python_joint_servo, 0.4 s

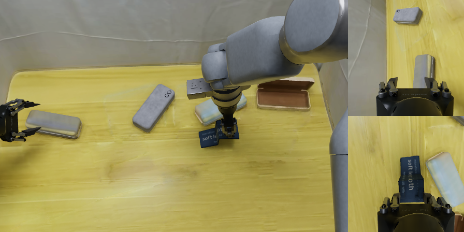R joints 47 75 -139 86 85 -28 -28, 471 -307 76, -5 -16 -99, 94 -34 1, 51. L joints 8 -42 42 -65 3 -22 41, 664 182 124, 39 -59 -71, -70 30 -64, 64. Camera 90 0 1012, 44 -16 -88, -35 -94 0
right.servo_j([0.820, 1.310, -2.424, 1.494, 1.484, -0.490, -0.494])
right.gripper.move(0.051)
left.servo_j([0.143, -0.739, 0.734, -1.136, 0.059, -0.383, 0.719])
left.gripper.move(0.064)

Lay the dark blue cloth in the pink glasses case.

right.servo_j([1.006, 1.235, -2.536, 1.600, 1.432, -0.439, -0.526])
right.gripper.move(0.037)
